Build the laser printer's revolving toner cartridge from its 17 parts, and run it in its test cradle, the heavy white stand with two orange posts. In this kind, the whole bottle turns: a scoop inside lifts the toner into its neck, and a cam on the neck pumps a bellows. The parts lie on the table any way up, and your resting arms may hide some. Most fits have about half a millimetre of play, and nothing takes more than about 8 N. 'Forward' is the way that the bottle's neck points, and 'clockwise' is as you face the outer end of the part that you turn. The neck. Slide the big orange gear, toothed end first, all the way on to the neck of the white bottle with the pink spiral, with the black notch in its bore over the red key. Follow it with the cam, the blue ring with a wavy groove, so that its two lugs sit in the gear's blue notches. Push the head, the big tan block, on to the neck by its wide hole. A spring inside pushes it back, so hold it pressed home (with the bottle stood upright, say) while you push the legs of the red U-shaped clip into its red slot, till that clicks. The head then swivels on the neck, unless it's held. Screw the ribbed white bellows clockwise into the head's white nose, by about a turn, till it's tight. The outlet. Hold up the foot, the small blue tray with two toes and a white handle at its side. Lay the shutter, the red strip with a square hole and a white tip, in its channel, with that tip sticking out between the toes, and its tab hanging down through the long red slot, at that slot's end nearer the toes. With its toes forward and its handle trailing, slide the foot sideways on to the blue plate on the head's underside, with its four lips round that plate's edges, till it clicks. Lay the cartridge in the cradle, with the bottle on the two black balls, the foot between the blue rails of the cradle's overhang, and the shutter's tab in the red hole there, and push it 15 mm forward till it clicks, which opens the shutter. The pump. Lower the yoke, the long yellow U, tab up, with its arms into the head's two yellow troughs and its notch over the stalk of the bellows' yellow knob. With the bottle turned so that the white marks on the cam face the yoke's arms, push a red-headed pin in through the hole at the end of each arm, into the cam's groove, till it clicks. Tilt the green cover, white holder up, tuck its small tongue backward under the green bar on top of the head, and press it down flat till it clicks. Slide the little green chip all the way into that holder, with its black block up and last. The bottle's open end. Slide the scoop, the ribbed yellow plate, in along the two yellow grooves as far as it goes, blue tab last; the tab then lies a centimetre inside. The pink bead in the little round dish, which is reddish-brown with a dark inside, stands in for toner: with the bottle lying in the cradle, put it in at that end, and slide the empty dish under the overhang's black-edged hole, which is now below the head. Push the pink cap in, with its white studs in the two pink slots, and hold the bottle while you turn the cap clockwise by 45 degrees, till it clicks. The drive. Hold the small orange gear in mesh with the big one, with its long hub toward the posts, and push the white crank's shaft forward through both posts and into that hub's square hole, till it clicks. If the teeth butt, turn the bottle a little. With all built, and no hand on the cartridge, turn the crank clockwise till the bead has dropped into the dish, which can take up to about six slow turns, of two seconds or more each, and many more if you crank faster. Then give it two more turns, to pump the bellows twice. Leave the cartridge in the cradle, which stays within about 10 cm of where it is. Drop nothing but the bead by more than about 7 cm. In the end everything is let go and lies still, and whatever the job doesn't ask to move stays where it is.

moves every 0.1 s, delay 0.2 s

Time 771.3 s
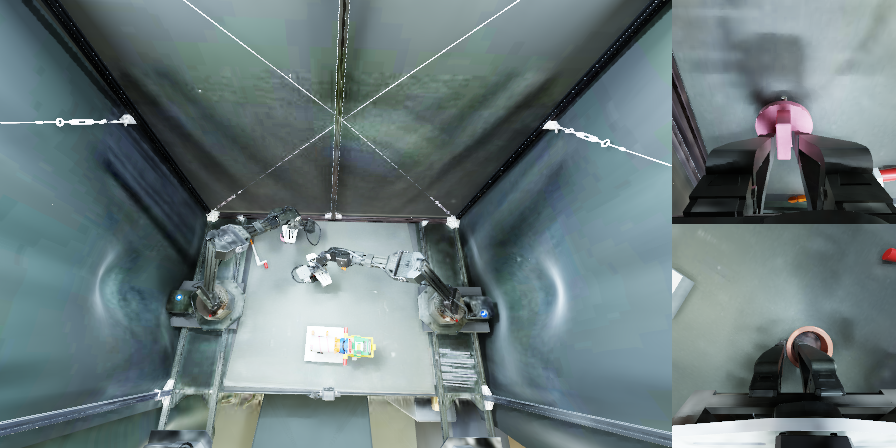C564 R480807330459587472448503585008 L452806383477597501495498600011

R524481481501487501492 L520473465513497493490
R517486486500491501492 L514481476509499495490
R517488484500491501492 L512483476509499494490
R523490481500490501492 L511484472510498493490
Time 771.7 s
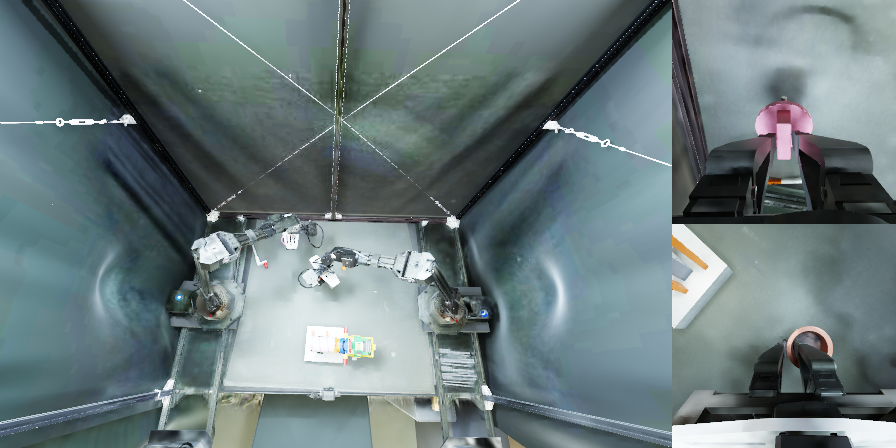C564 R488801324464587467435502576008 L457795374482598511489487599011

R527490477500488501492 L514481465512498492490
R519491483499491501492 L513485472509501494490
R519493482499491501492 L511487472508502493490
R524495479499489501492 L508488470509501492490
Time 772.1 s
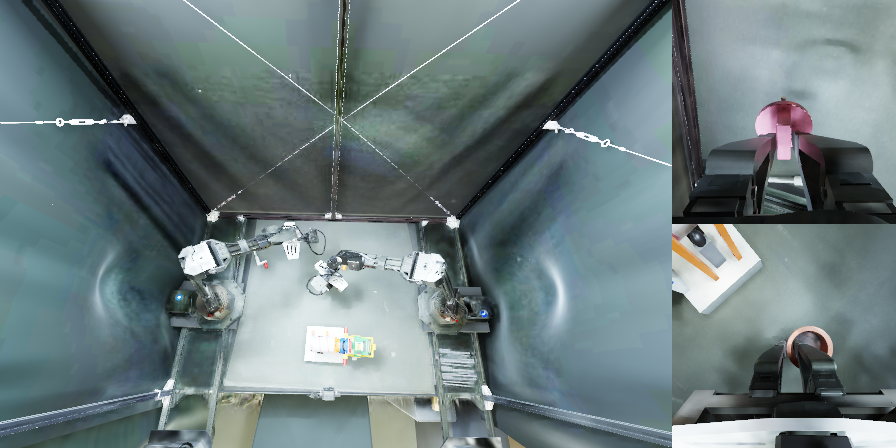C564 R496799317468587463426502568008 L460790364488597522484477596011

R528495476499488501492 L511487463511501490490
R520495481499491501492 L510491470508502493490
R520497480500491501492 L508493471507503492490
R524499478500489501492 L505493468508503491490
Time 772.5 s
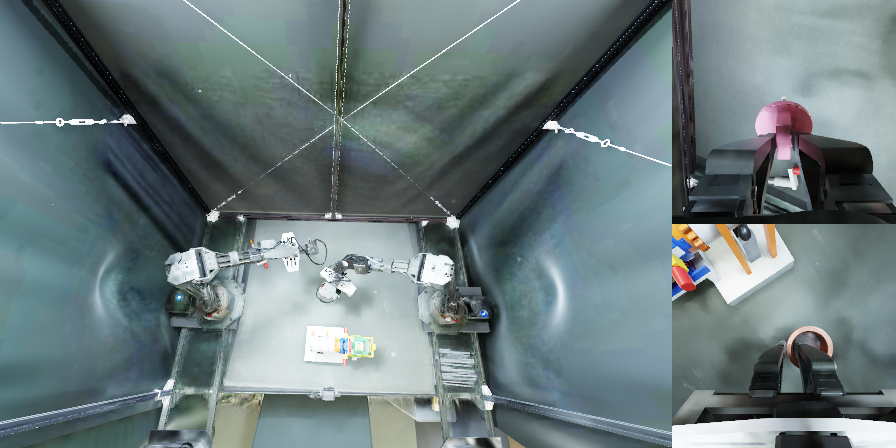C564 R504798310473587459418502558008 L463786353497595532482468593011

R528500474499487500492 L507492461510505489490
R520500481499491500492 L507494471507505492490
R520500481499491500492 L505496472506506492490
R525502477499489500492 L503497469506505490490
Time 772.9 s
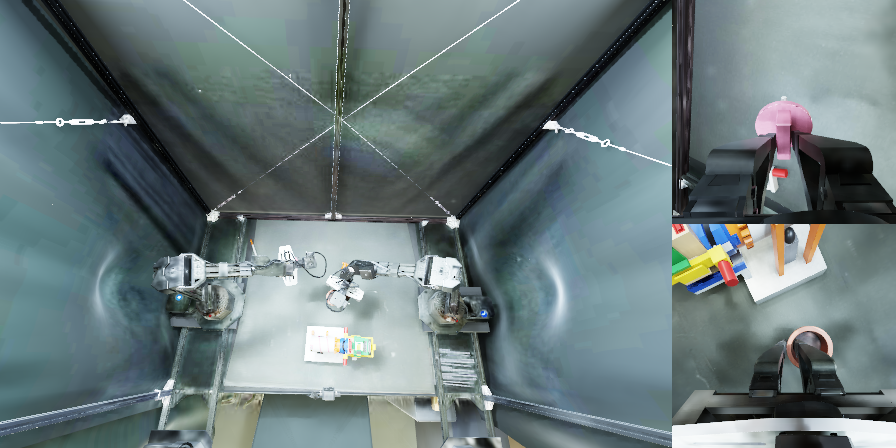C564 R512798302478587455411501546008 L465784341508591540480462590011

R527503474500487500492 L505497462507507488490
R528505472500486500492 L505498459507510488490
R530507470500485500492 L503500459507510487490
R527507474499487500492 L502500465506509489490
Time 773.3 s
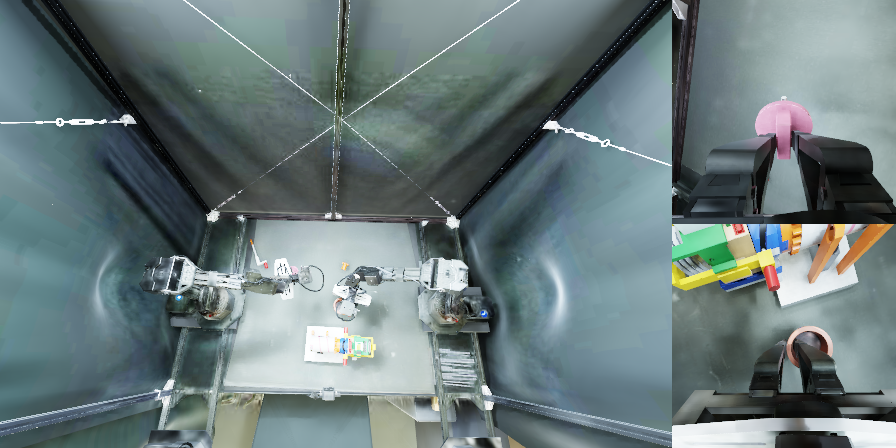C564 R521799294484587453406501534008 L466783330522586546479458589011

R525508475499487499492 L502501464505511488490
R524509474500487499492 L501502462505512487490
R519508478500490499492 L501502468505511490490
R513508478500493499492 L501503466505513490490
